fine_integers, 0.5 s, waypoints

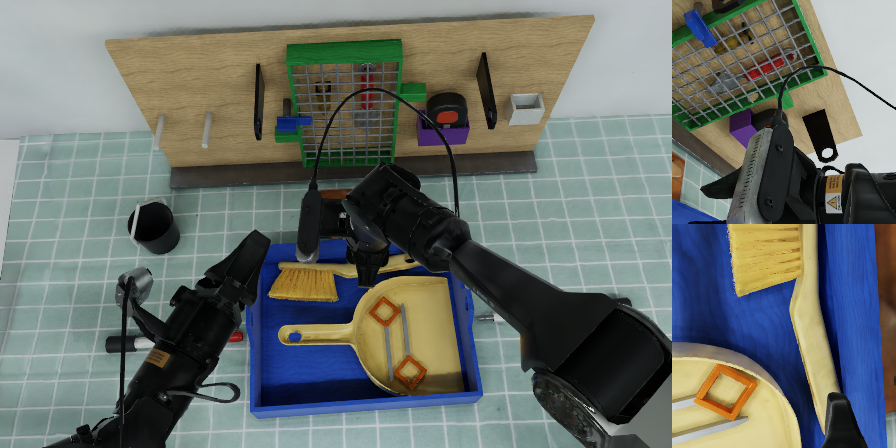R 350 -23 127, 24 4 -97, 97 -11 23, 35. L 259 100 310, 89 -44 -9, -11 -41 91, 25. Camera 12 -9 858, 45 3 -89, 0 -100 -4
34959,-2331,12681,22276,20025,3057,3453,25897,10025,30981,16942,6024,11463,2516

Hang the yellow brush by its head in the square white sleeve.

34096,886,8546,20271,21388,2276,3450,23245,10176,30956,15332,8138,7931,2626
